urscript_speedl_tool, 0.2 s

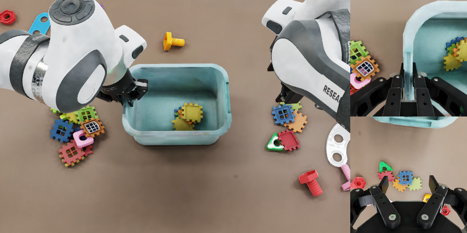R 233 690 360, -7 100 -3, -11 2 99, 77. L -110 755 346, 12 99 1, 99 -12 1, 14. Camera 856, 1 93 38, 100 -1 0

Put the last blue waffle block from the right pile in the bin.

speedl(in_tool([-0.079, -0.007, -0.009, -0.01, 0.03, -0.04]), a=5) # right
rq_move(30) # right
speedl(in_tool([0.000, 0.000, 0.000, 0.00, 0.00, 0.00]), a=5) # left
rq_move(255) # left
